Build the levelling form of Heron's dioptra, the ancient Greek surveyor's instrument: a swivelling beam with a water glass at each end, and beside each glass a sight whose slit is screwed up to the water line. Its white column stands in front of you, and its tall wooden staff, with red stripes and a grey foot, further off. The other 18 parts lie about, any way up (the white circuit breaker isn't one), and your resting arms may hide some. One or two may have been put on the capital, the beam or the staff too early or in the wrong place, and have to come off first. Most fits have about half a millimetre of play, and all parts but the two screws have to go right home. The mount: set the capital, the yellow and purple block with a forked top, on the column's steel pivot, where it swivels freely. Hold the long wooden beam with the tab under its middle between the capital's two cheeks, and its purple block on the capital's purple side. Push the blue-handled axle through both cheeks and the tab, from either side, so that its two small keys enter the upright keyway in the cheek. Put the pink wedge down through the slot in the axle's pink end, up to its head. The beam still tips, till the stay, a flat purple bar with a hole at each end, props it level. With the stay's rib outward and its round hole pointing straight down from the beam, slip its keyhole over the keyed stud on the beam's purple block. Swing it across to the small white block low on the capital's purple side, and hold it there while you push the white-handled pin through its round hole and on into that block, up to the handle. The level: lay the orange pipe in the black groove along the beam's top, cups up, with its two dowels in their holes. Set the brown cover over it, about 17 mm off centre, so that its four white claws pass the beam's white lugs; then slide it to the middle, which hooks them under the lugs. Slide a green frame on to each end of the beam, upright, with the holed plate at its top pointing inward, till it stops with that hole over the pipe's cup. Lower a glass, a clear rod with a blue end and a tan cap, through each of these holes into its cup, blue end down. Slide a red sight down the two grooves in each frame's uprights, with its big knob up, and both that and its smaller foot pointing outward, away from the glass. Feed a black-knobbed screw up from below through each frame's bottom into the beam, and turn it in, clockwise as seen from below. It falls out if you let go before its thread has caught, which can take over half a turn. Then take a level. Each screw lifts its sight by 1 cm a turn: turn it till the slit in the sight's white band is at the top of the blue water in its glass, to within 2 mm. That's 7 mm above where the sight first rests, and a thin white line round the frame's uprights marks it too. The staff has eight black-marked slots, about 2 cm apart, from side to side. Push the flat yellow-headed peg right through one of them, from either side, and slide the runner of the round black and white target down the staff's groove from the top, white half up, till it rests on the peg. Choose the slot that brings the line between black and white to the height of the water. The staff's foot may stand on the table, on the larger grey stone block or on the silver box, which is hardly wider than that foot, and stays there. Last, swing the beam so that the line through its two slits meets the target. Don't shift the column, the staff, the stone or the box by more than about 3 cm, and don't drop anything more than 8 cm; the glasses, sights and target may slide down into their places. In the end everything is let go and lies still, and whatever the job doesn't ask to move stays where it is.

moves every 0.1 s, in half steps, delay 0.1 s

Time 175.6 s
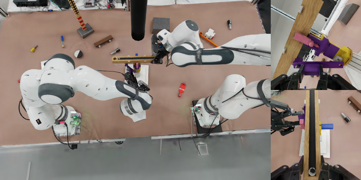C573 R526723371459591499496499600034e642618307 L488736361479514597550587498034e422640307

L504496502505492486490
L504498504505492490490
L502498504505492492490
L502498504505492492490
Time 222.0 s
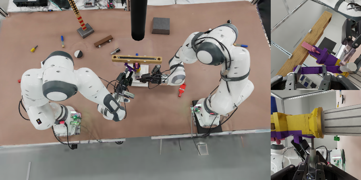C573 R498749349402479495479598497013e591646350 L490735361540474588555584500047e422642311

R491504513506512496490
R493504514506510496490
R495504512506508498490
R497504512504506498490
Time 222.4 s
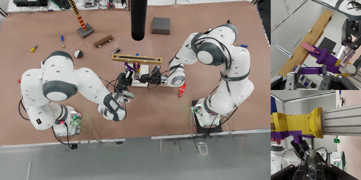C573 R498749349402479498479598498013e591646350 L490735361540474588555584500047e422642311

R497504512504504498490
R499504512504504498490
R499504512504504498490
R499504512504504498490
R499502512
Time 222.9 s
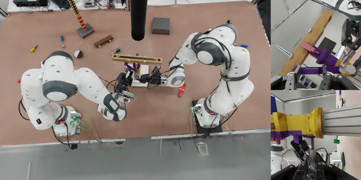C573 R497749349402479499480598499013e591646350 L490735361540474588555584500047e422642311

R499502512
R499502512
R499502512
R499500512
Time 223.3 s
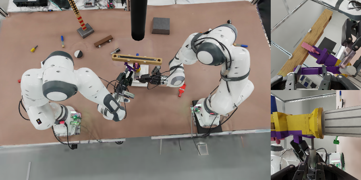C573 R497749349402480499480598500013e591646350 L490735361540474588555584500048e422642311

R499500512
R499500514500504498490
R497500516500506498490
R497500518500508498490
R497500522500510500490
R496500524500510500490
R498500526500510500490
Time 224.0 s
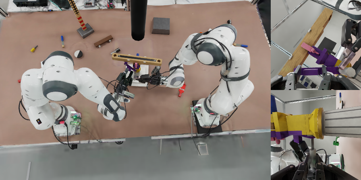C573 R497749349402480501480598501013e590646350 L490735361540474588555584500048e422642311

R498500524500508500490
R500500524500508500490
R500500524500506500490
R502500524
